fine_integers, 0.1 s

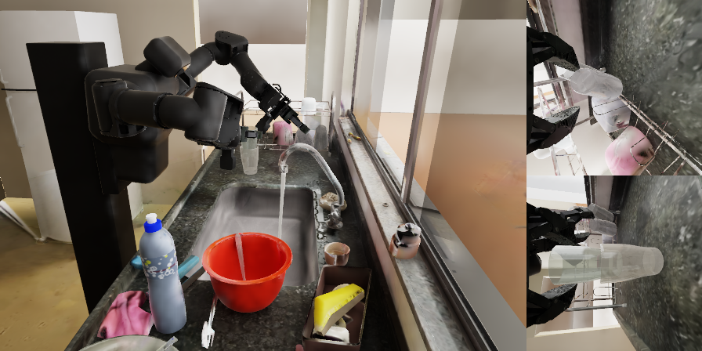R 309 211 282, 24 94 -26, -97 26 1, 65. L 526 384 262, 56 58 -60, -50 81 31, 65. Camera 488 -1135 662, -9 92 -38, 100 9 0
30948,21066,28191,-11732,15366,9154,6475,52556,38375,26206,-4630,22432,6467,6484

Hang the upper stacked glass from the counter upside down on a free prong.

31190,20810,32561,-11759,15326,9130,3245,52573,38374,26233,-4634,22420,6459,6584
